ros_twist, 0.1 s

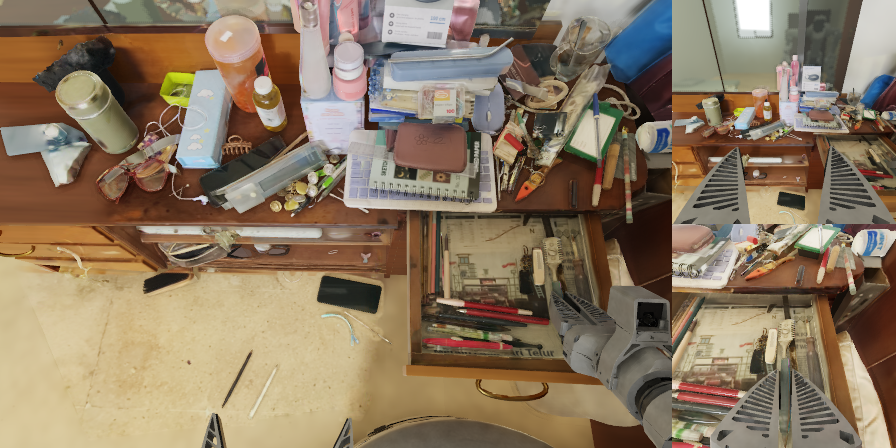R 535 -133 21, 61 0 -79, 1 -100 0, 14. L 338 266 269, 93 2 -37, 2 -100 1, 119. Camera 370 192 717, 38 7 -92, 5 -100 -5

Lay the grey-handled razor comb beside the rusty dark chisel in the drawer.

right_twist: {linear: {x: 0.001, y: -0.001, z: 0.004}, angular: {x: 0.00, y: 0.00, z: 0.00}}
right_gripper: {position: 0.025}
left_twist: {linear: {x: 0.000, y: 0.000, z: 0.000}, angular: {x: 0.00, y: 0.00, z: 0.00}}
left_gripper: {position: 0.119}
